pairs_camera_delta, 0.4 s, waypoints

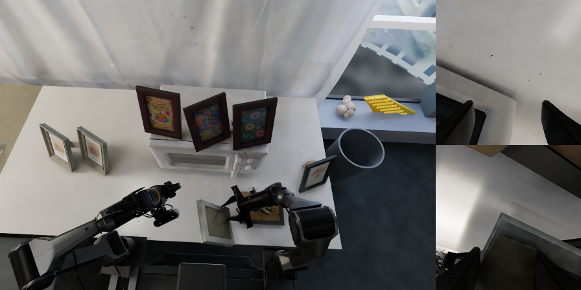R 39 265 905, -76 43 49, 36 90 -22, 47. L -199 173 821, 2 9 100, -92 39 -2, 58. Camera 992, 2 -43 -90

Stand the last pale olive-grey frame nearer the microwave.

R: position x=+26 y=-40 z=-2 rotation rx=-6.2 ry=+4.5 rz=+23.2 grip=-43 | L: position x=+100 y=+46 z=-71 rotation rx=+1.1 ry=+27.9 rz=+11.3 grip=+1
